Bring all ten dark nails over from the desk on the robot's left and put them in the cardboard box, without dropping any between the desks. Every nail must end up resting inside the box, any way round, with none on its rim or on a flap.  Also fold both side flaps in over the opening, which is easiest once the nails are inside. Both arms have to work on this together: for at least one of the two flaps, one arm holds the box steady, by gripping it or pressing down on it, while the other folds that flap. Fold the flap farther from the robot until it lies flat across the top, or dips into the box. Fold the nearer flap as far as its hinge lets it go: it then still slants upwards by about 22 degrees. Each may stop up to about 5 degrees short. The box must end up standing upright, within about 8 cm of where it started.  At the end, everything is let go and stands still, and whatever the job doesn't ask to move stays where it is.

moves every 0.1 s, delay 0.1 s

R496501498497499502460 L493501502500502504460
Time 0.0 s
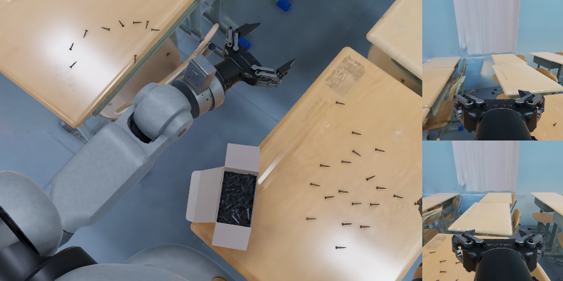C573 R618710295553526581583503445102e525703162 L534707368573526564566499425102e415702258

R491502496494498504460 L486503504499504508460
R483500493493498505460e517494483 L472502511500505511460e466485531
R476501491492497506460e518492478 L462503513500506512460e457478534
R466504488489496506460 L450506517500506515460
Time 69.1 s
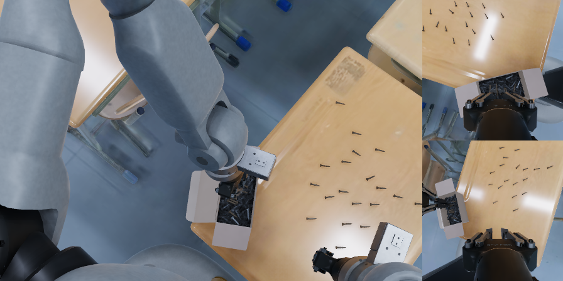C573 R550724264492597524590517460020e601664169 L516745299520597491464499407005e467595343

hold
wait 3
L501500500500500500514
L501499500500500500510
L500492501500500500507
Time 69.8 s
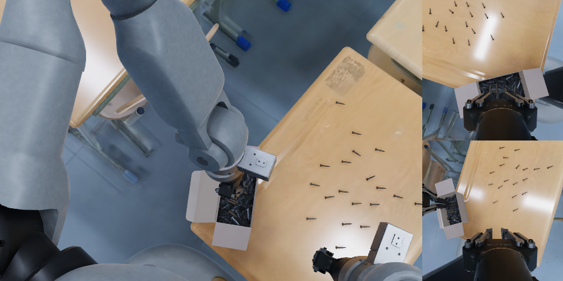C573 R550724264492597524590517460020e601664169 L516745299520597491464499407010e467594343

L499486503
L491480514501504501500
L485476525502508502500
L477482544504513502500e479466490
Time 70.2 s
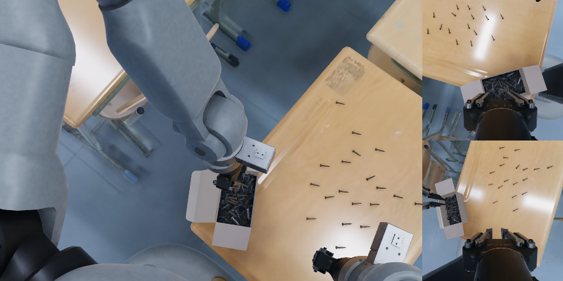C573 R550724264492597524590517460020e601664169 L514739303519598491459500409013e462588341

L470489557505516502500e478471490
L467496566507517503500
L469499566507519503500
L469500565507521504500
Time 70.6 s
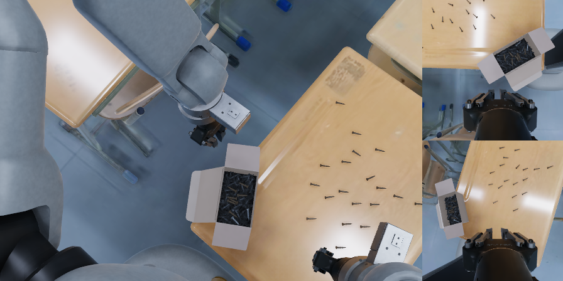C573 R550724264492597524590517460020e601664169 L502735325514599494437504423013e455578338

L469500567508521504500e490495498
L470499566508522504500e488499501
L469500565507523504500
L469499566508523503500
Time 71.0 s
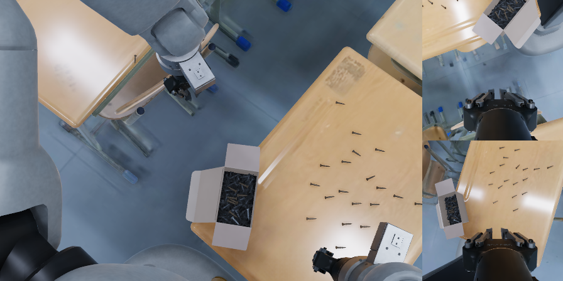C573 R550724264492597524590517460020e601664169 L489735350507600500413506450013e452575337

L468499567508522503500
L469499565507522504500
L468500566508521504500e488511507
L468503566507519503500e483517510
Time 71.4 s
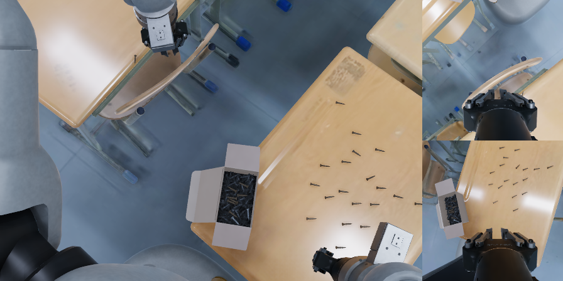C573 R550724264492597524590517460020e601664169 L476735376504600508401505485013e451577338

L468506564506517502500
L472514558506516502500
L475522549505514502500
L484528532503508502500
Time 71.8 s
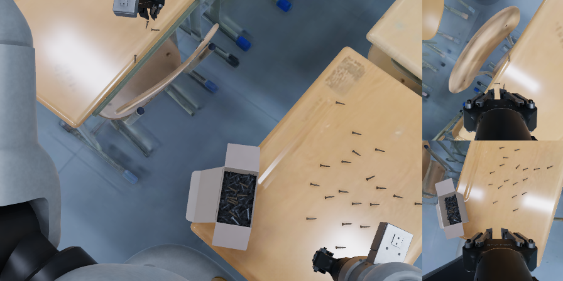C573 R550724264492597524590517460020e601664169 L464740400504599515401502512013e447586342

L491529520502502501500
L499521509
L499513505
L502506503
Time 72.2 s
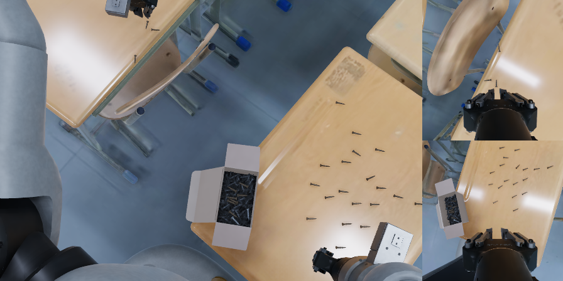C573 R550724264492597524590517460020e601664169 L460750406503599517401500517013e449596346

L502502502e495503501
L502500502
hold
hold
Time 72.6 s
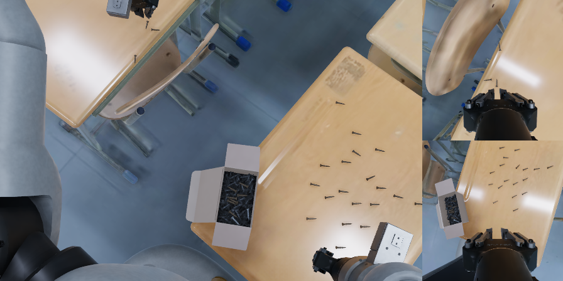C573 R550724264492597524590517460020e601664169 L460751407503598517401500517013e448598346

hold
L500505500
L499510499
L499513499
L500513500
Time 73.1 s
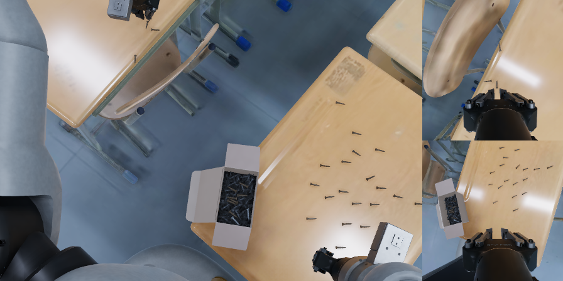C573 R550724264492597524590517460020e601664169 L460753406503598517401500517013e448600347

L501509501
L500506501
L501503501
L501503501
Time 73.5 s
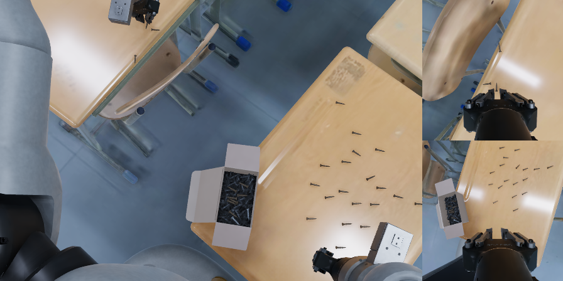C573 R550724264492597524590517460020e601664169 L460757406503598517401500517013e449603348

L501503501500500500495
L501502500500500500495
L501502499500500500488
L501501499500500500490
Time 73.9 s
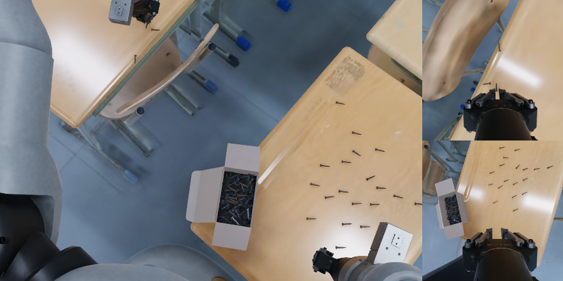C573 R550724264492597524590517460020e601664169 L460757407503598517401500517005e449603348

L501500499500500499495
L501498499500500499495
L501499499500500500495
hold
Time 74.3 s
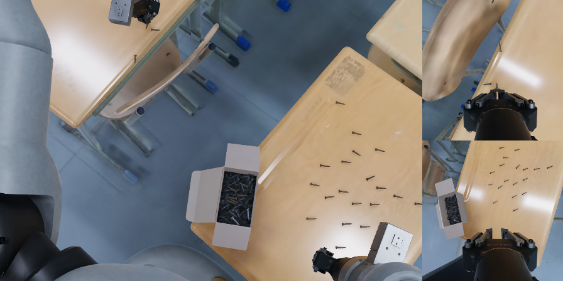C573 R550724264492597524590517460020e601664169 L460757407503598517401500517005e449603348

hold
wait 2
L500492500
L500485500
L502470496500498500495
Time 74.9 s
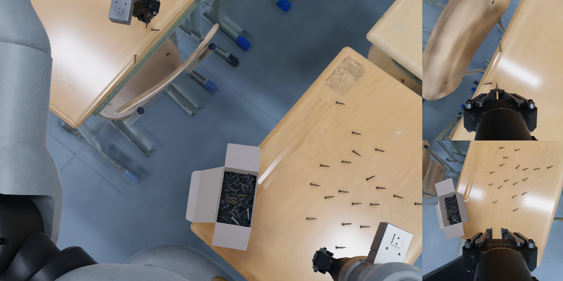C573 R550724264492597524590517460020e601664169 L460755407503598517401500517005e448601347

L502460490499496500495
L513458472497492498495
L520462455496488498495
L526478440494486497495
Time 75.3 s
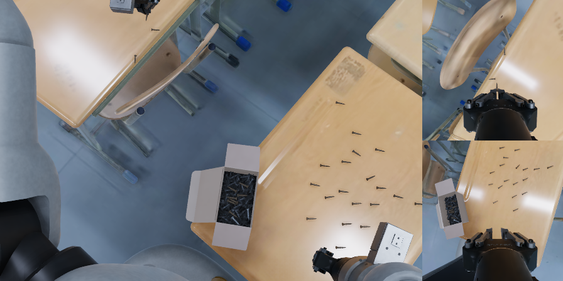C573 R550724264492597524590517460020e601664169 L465737398502599516400502504005e445586342

L527491435494485497495e489481491
L528499432494483497495e489490495
L532499433493482496495
L530500433493481497495
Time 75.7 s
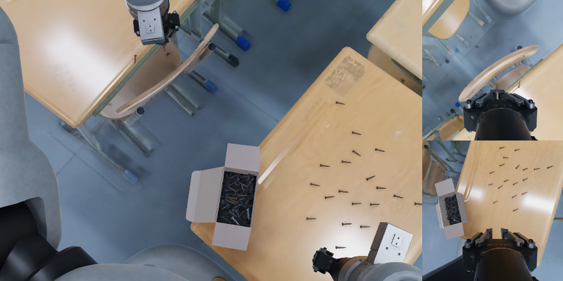C573 R550724264492597524590517460020e601664169 L475735376504599510402505481005e442579339

L530499435493480497495
L530499434493480496495e490506503
L529499436493480496495e487511505
L529500433492480496495
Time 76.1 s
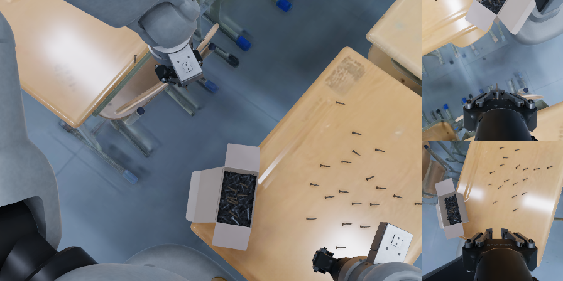C573 R550724264492597524590517460020e601664169 L487735351507600502414507450005e440580339

L530499434493480496495
L529499434493480497495
L528500434493481497495
L528500436494483496495
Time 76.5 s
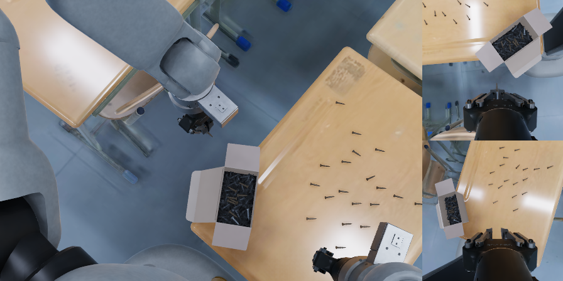C573 R550724264492597524590517460020e601664169 L501735322513599495437505422005e441588343

L528501435494484497495e526520508
L525506441495485497495e538518505
L522511450496487498495
L514518463496490499495
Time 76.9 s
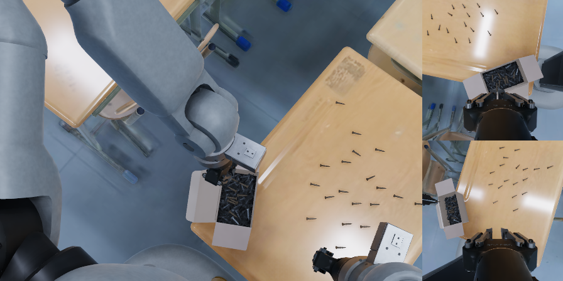C573 R550724264492597524590517460020e601664169 L511737301518598493456501410005e450596346

L512522476497493498495e534517499
L506519490499496499495e532503496
L501513500
L500507502
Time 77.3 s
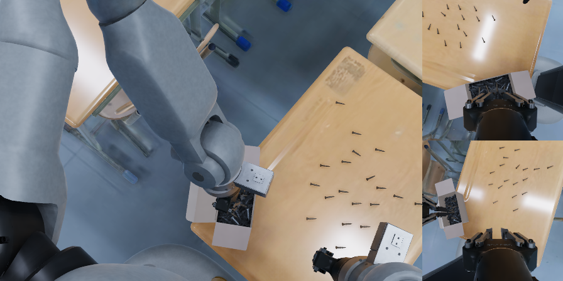C573 R550724264492597524590517460020e601664169 L515744292520597491464499407005e461602346

L500503502e505499499
L501501502e504497498
L501500502
L501500502
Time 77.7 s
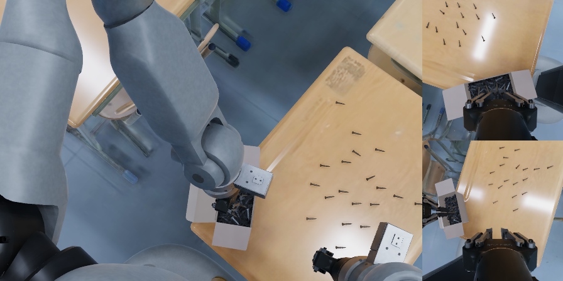C573 R550724264492597524590517460020e601664169 L514745292520598491464499407005e463602346

L501499502
L501499502
hold
hold
